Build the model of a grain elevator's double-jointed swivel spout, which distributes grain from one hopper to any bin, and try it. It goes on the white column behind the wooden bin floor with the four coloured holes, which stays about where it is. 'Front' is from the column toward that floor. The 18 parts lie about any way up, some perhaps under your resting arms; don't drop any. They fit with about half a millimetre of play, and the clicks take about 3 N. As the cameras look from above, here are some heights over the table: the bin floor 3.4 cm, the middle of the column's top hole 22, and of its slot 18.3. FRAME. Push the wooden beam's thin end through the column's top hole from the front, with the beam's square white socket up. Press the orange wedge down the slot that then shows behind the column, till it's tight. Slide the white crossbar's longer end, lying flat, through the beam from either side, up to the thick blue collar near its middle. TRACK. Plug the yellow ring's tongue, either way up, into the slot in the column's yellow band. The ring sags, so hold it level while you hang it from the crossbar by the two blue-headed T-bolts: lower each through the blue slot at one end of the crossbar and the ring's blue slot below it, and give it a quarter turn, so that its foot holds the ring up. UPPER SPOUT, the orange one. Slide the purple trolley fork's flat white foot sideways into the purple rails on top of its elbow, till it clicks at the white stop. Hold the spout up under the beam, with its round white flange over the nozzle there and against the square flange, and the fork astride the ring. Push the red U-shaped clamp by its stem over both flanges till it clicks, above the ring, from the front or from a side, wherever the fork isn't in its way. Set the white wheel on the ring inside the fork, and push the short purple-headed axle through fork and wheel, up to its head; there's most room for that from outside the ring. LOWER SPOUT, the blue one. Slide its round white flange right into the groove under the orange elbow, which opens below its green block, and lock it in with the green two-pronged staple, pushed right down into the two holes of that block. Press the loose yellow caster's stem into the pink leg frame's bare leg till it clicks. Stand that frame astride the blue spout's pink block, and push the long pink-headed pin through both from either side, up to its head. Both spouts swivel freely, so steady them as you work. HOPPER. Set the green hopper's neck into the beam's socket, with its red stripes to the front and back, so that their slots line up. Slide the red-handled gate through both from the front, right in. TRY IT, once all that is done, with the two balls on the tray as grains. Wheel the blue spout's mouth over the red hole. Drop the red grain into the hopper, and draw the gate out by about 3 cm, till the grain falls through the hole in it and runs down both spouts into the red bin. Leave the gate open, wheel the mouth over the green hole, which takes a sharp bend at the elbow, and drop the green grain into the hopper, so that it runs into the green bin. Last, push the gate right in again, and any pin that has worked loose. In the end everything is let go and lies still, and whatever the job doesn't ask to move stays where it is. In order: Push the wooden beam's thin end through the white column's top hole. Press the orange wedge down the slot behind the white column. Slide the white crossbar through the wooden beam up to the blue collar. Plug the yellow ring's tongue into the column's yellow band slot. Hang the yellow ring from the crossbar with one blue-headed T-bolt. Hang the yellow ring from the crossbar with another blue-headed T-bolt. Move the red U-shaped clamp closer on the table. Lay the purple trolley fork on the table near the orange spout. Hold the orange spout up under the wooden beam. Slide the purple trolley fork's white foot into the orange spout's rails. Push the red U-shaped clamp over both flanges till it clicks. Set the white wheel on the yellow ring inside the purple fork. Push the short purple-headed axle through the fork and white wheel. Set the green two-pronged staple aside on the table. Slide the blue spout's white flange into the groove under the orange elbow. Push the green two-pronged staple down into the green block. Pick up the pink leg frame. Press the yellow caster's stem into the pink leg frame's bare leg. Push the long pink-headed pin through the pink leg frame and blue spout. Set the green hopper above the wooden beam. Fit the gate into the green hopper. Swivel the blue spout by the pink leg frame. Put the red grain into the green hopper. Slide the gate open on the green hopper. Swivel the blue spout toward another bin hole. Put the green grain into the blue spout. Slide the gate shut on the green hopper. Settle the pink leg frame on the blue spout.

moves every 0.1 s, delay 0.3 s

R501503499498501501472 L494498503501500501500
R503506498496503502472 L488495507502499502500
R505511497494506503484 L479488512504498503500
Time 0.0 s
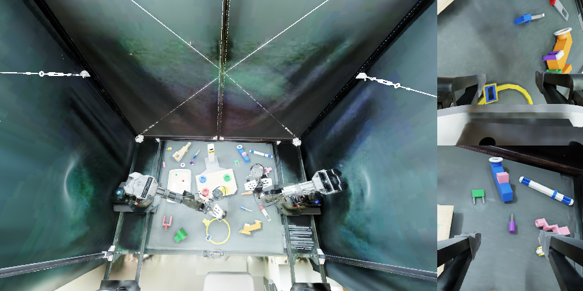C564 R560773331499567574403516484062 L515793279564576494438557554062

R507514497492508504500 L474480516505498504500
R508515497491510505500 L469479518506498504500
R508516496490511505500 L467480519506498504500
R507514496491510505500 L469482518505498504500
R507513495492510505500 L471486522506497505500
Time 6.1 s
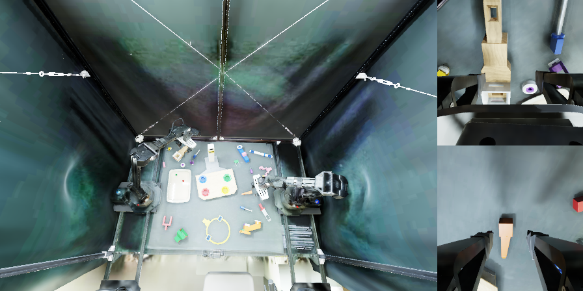C564 R561800313483598493474502597035 L447796381486597479419501559062

hold
L497501501500500500495
L492504502500500500495
L487509501
L484514499501501500500
L486513498
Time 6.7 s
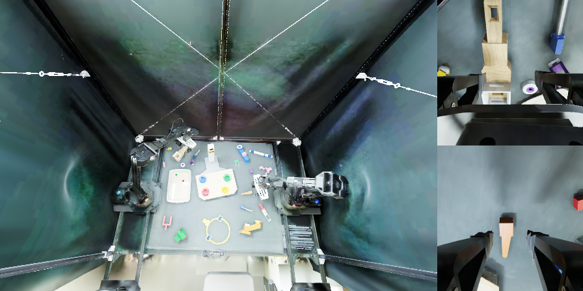C564 R561800313483598493475503597035 L447796381486597479419501559059

L490510497
L493509496
L494509496
L495509495
L496507496
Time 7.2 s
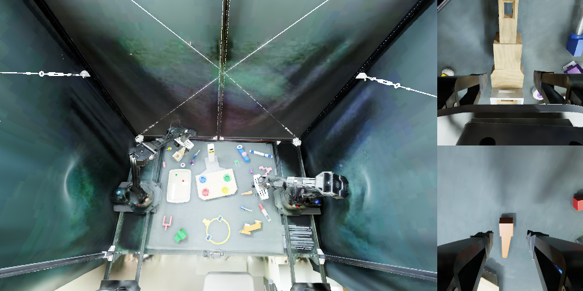C564 R561800313483598493475503597035 L443801382486597480419501559058

L496507495
L495509495
L496509495
L496507496
L497505496
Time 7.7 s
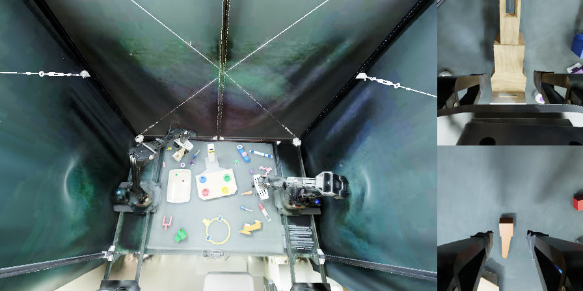C564 R561800313483598493475503597035 L442804381487597481419501559058

L496504496
L496504496
L496505495
L498504497
L499502498
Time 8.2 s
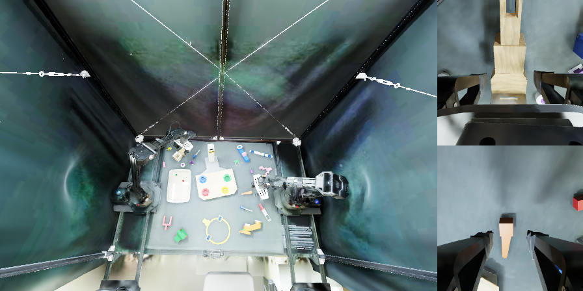C564 R561800313483598493475503597035 L442805381487597481419501559058

L500502498
L499502499
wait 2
L500504500
L500507500
L500506500
L499506499
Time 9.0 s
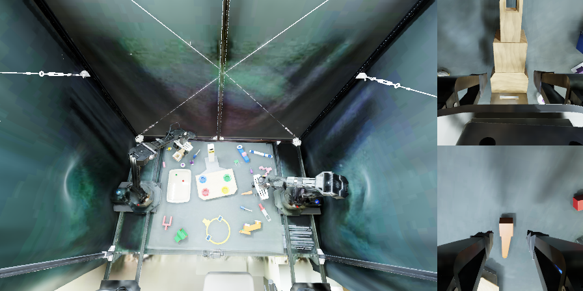C564 R561800313483598493475503597035 L441806380486597480419501559058

L499508499
L500507500
L501505500
L500504500
L499504500
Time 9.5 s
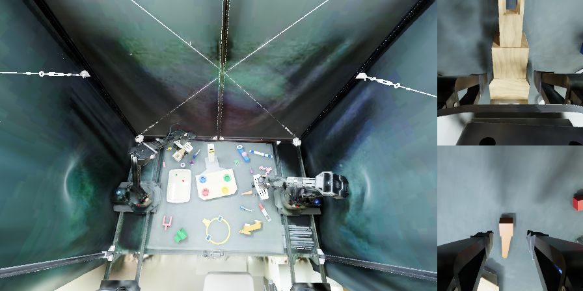C564 R561800313483598493475503597035 L441808380486597480419501559058

L500504500
L500504500
L500500500
hold
L499500500
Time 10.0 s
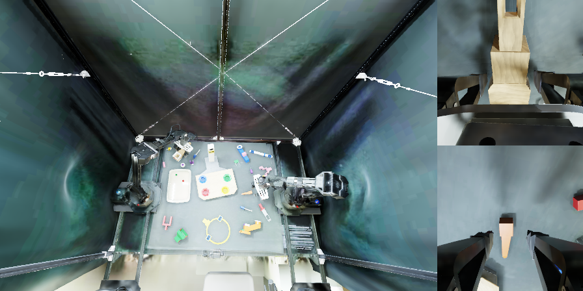C564 R561800313483598493475503597035 L441810380486597480420501559058

L500498500
L499497500
L500496501
L500497501
L501497501
L501498502
L501497502
L501492502
L501489502
L503485502
L504482502
L504484503
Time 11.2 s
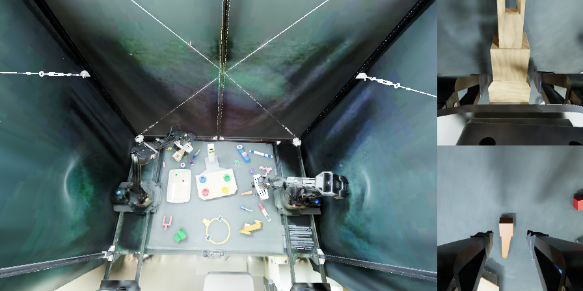C564 R561800313483598493475503597035 L440809380485597479420501560058

L504488504502500498500
L504491504502500498500
L504492504502500498500
L504492504503501498500
L503492504
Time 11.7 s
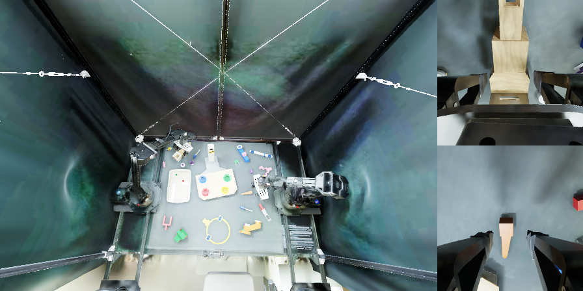C564 R561800313483598493475503597035 L440807379484596478420501560058

L503494503
L503497502
L501499501
hold
hold
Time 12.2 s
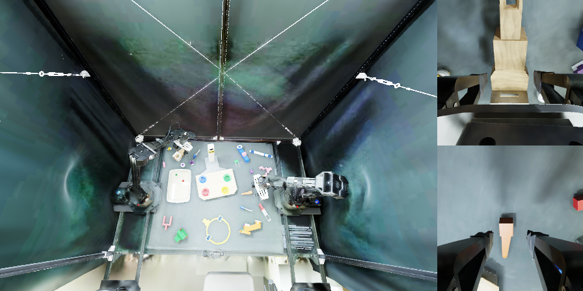C564 R561800313483598493475503597035 L440805380486597480420501560058

hold
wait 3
L500500499499500500460
L500500499499500500460
L500500500500499500460
L501500500500500500460
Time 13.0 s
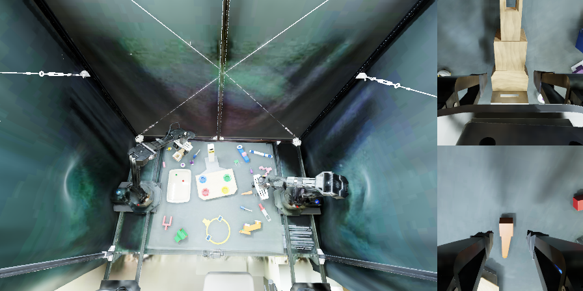C564 R561800313483598493475503597035 L441804380486597480420501560051

L500501500500500500460
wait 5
L500493500
L500486500
L502475496500498500490
L505466494501497499490
L511464481502493499490
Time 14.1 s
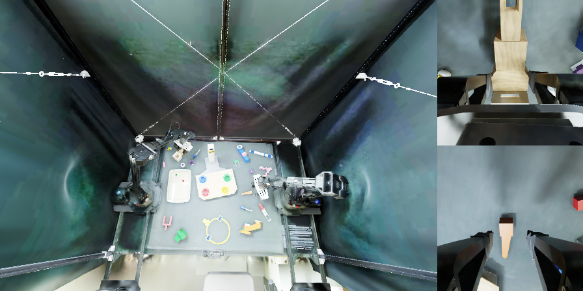C564 R561800313483598493475503597035 L440804380486597480420501560044

L516464469503489499490
L521471464503487499490
L523477465502488500490
L524481469501488500490
L515488479500492500490
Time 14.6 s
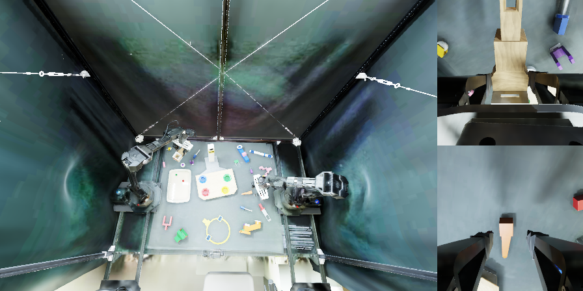C564 R561800313483598493475503597035 L444790374489598481414500550044

L516488481500492499490
L521486479500490499490
L527483474500488499490
L521487482500494499490
L521486482500493499490
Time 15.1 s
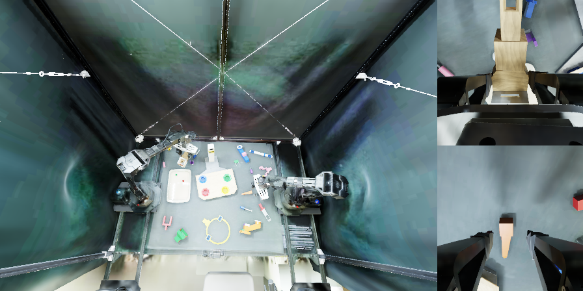C564 R561800313483598493475503597035 L453783363493598481406500535044

L522483480500490499490
L526480476501489499490
L521486481501494499490
L521486482500494499490
L524483481499491499490
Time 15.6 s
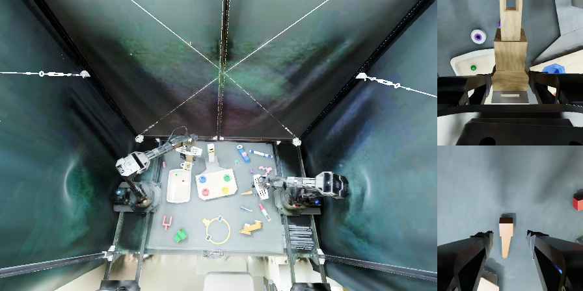C564 R561800313483598493475503597035 L463776353497598480402500517044

L528480476499490499490
L520486482499494499490
L521487482499495499490
L524485483499492499490
L529482479498490500490
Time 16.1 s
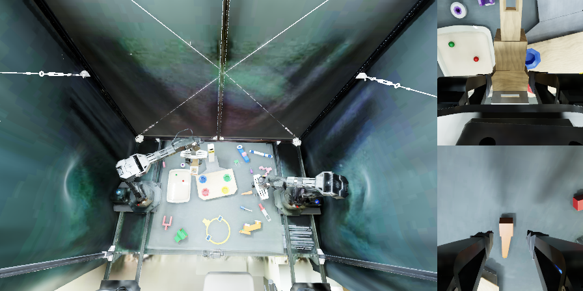C564 R561800313483598493475503597035 L473769343500598479400501506044

L522490483498495501490
L522492483497495501490
L526490482497493501490
L531486478497491501490
L522492483498495501490
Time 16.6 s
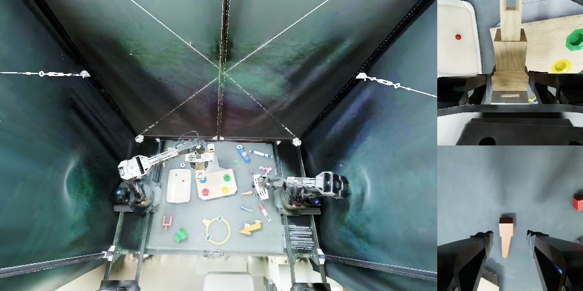C564 R561800313483598493475503597035 L481762337504597478400503495044

L526495493498497501490
L531498502498496501490
L533498505498496501490
L521500502
L516502505
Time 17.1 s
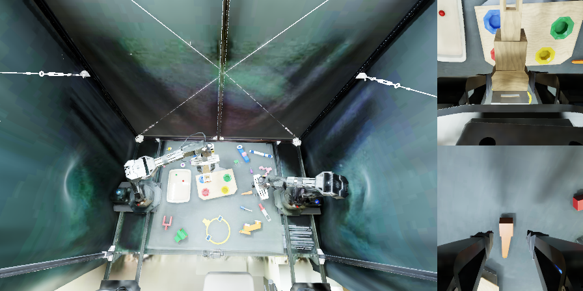C564 R561800313483598493475503597035 L492756331506597476401502485044

L515504508
L515504510499499501490
L513504510
L508504509
L504503510
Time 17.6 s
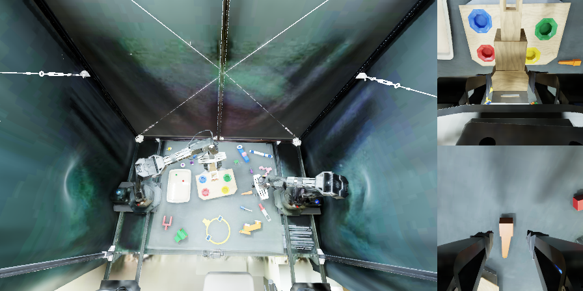C564 R561800313483598493475503597035 L500755333506597475401502483044

L500503511
L500503512
L500503512
L500503512
L501504510
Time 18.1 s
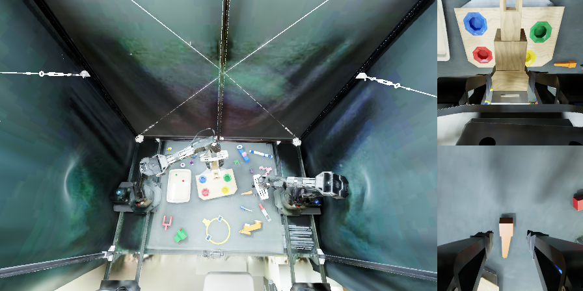C564 R561800313483598493475503597035 L502755336506596474402502482044

L501504507
L501504505
L501504504
L501503504
L500503504
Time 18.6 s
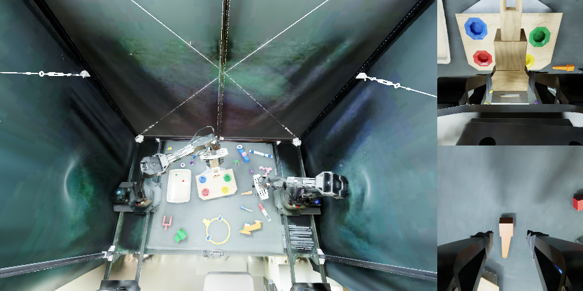C564 R561800313483598493475503597035 L502755339506596474402502482044

L500502502
hold
hold
hold
hold
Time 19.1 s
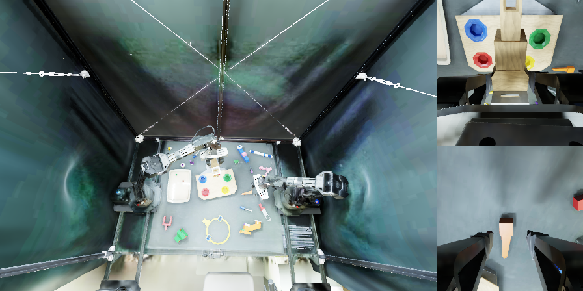C564 R561800313483598493475503597035 L502756340506596474402501482044

L499499500500499501490
L498499500500499502490
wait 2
L500500502
L499500504
L499501504
L498501506
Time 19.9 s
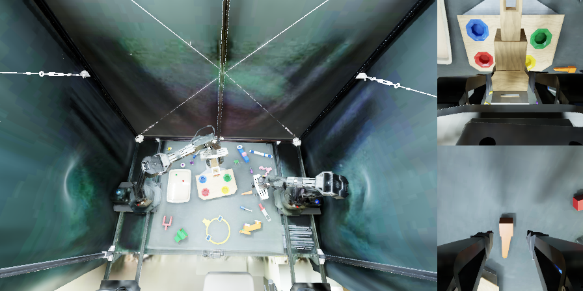C564 R561800313483598493475503597035 L502756340505596474402500482044

L498501506
L498500505
L499500505
L499500504
L498501505
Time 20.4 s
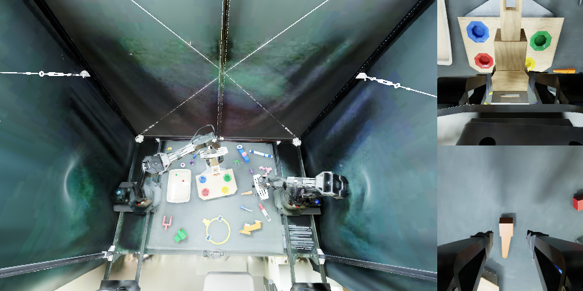C564 R561800313483598493475503597035 L502756341505596474402500481044

L498500505
L498500505
L499500505
L499500505
L498500505
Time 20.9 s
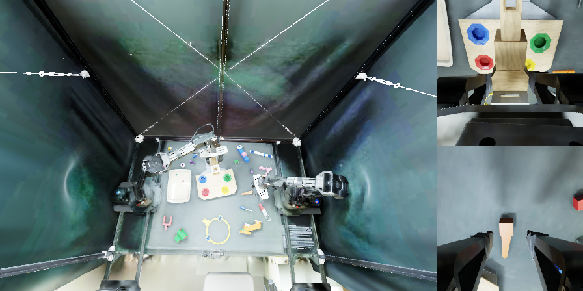C564 R561800313483598493475503597035 L501756343505596474402500481044

L499500504
L499500503
hold
hold
hold
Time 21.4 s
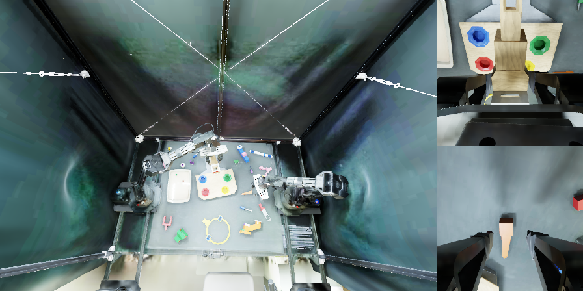C564 R561800313483598493475503597035 L501756344505596474402500481044

L499500502
hold
L499500503
L499499504
L498500507
L498500508
L498500508
L498500508
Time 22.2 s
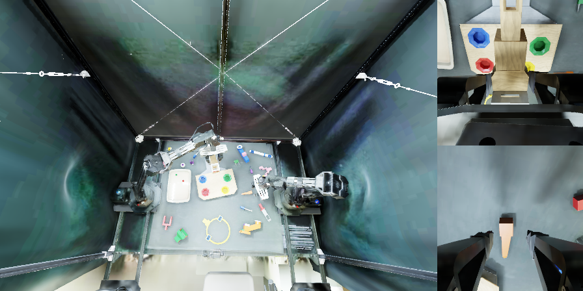C564 R561800313483598493475503597035 L501756345505596474402500481044

L498500507
L498500508
L498499508
L498499509
L498500510
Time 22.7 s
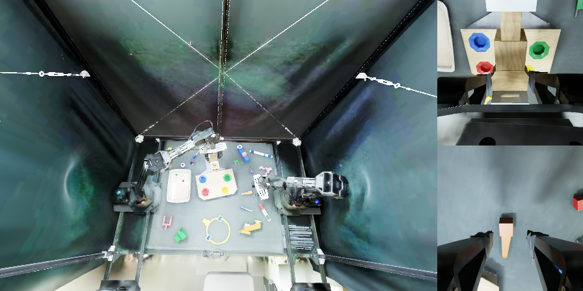C564 R561800313483598493475503597035 L500756348505596474402500481044

L497499511
L497500514
L496500517
L500500500500500500490
L500500500
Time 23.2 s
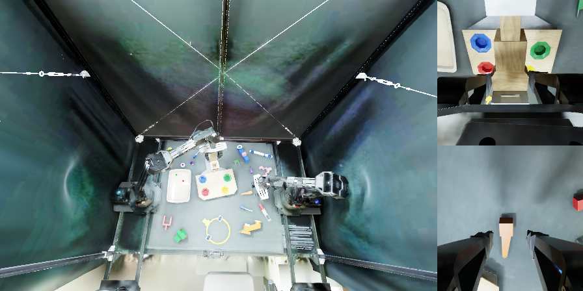C564 R561800313483598493475503597035 L500756349503596473401499483044

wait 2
L499500500502499499490
L498502500504498498490
L498501500504499498490
L497500500
L496500502
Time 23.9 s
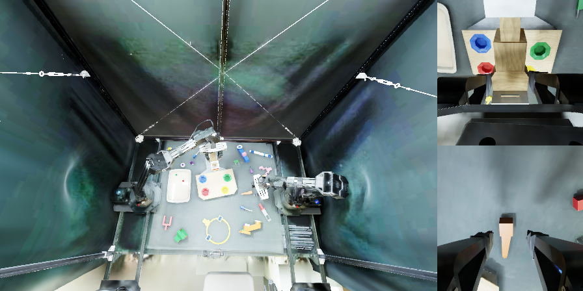C564 R561800313483598493475503597035 L500757349504596473402499483044

L500500500500500500490
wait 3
L497498499499502502490
L495497499498503503490
L497497499498501503490
L500498499498498502490
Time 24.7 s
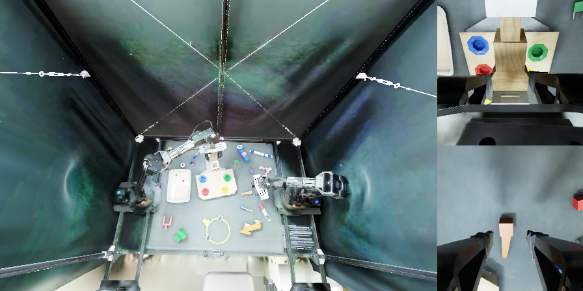C564 R561800313483598493475503597035 L500757349506597475402501482044

L499499502
L498499505
L497499507
L497500509
L497499509
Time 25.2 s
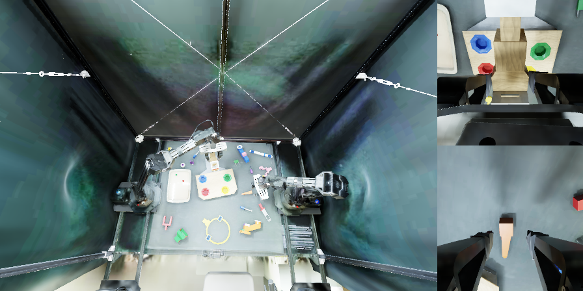C564 R561800313483598493475503597035 L500756349503596473401498483044

L497499509
L497499509
L497499509
L497500509
L497500509
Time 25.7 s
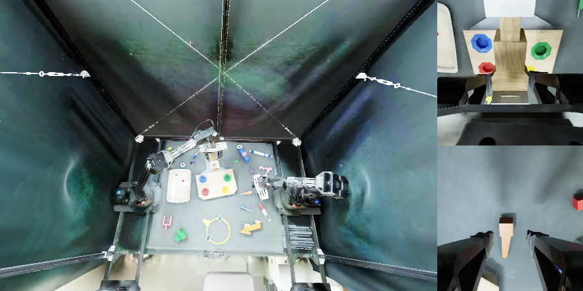C564 R561800313483598493475503597035 L500756349502596473401498484044

L497500508
L497499508
L496499508
L497499508
L497499508
L497501505502499498490
L498502501503499497490
L498502499504500497490
L499501497502498499490
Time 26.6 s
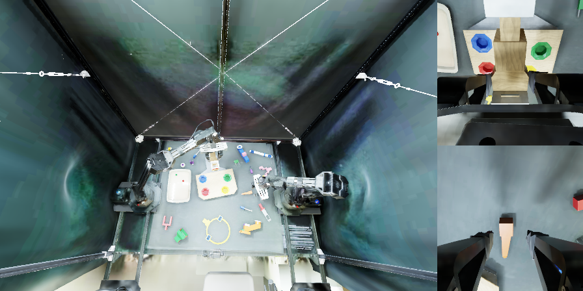C564 R561800313483598493475503597035 L500756349502596473401498484044

L500501498501497500490
L499501500
L499501502
L497501504
L497501507
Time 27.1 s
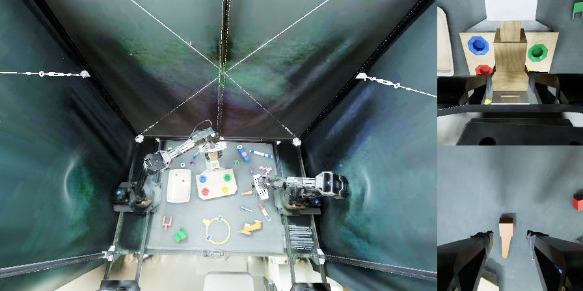C564 R561800313483598493475503597035 L500757350506597475402502482044

L497500506
L497501507
L497501507
L497500507
L498501507
L498501507
L498500506
L498501505
L498501504
L498501504
L498501504
L498501504
L499500502
L502500500499499501490
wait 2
L501500496
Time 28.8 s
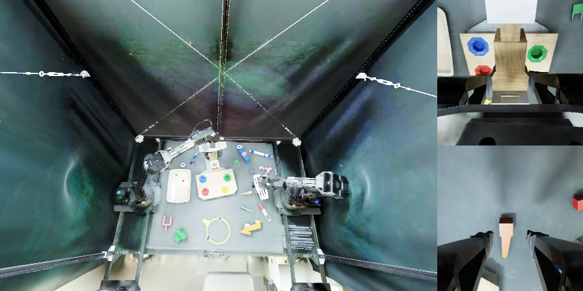C564 R561800313483598493475503597035 L500757350506597475402501482044

L501500498
L500500501
L500501502
L500501501
L500500501
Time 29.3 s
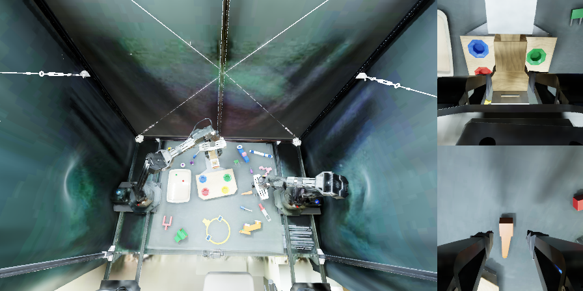C564 R561800313483598493475503597035 L500757353506597475402501480044

L500501501
L500501502
L500501500
L500500500
L501501501
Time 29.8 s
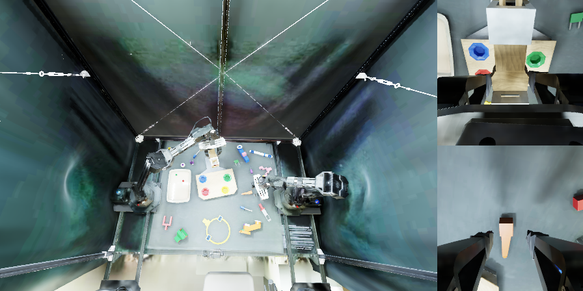C564 R561800313483598493475503597035 L500757355506597475402501480044

L501500502
L500501502
L500500500
hold
hold
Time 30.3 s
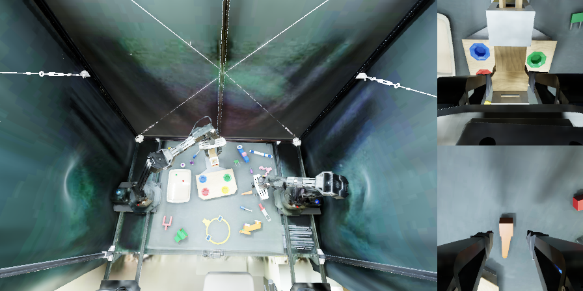C564 R561800313483598493475503597035 L500757355505597474402500481044

hold
L500500499500500500514
L500499498500500500510
L500499497500500500508
L501498491
L504499484499504500500
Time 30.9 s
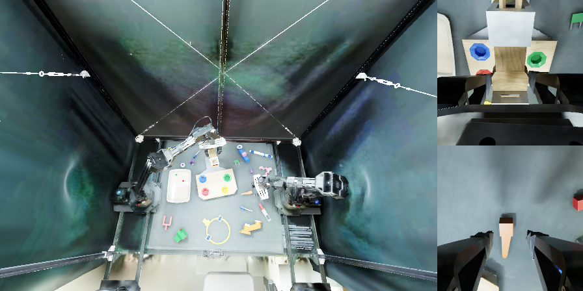C564 R561800313483598493475503597035 L499757356505597475402500480049

L504499484499504500500
L504498483499504500500
L504497483499504500500
L505496485499504499500
L504496489
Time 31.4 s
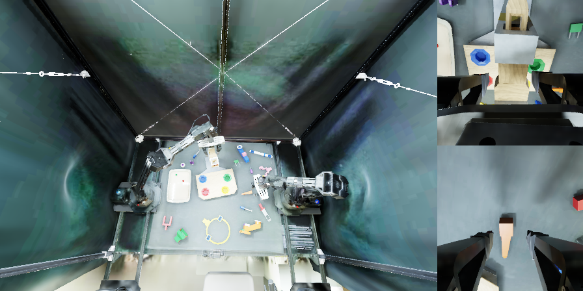C564 R561800313483598493475503597035 L498758359505597475403500477053

L501497494
L499498499
L499499501
hold
hold
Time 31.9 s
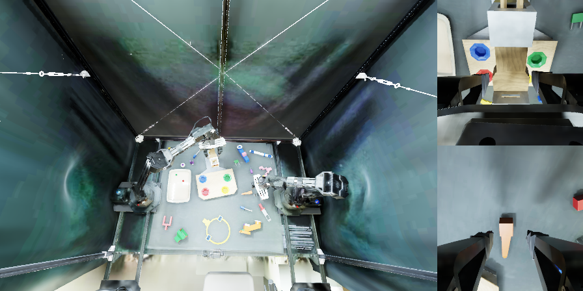C564 R561800313483598493475503597035 L499757355505597474402500481053

R496504501500501501500
R494509502500502502500
R493512502
R497514501
R500514500
R501512499
R501510499
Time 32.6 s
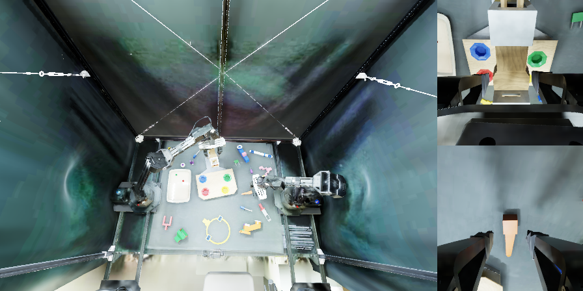C564 R558802314480598494477502597035 L499757355505597474402500481053

R502509499500500499500
R502508498
R502508498
R502508498
R504506498
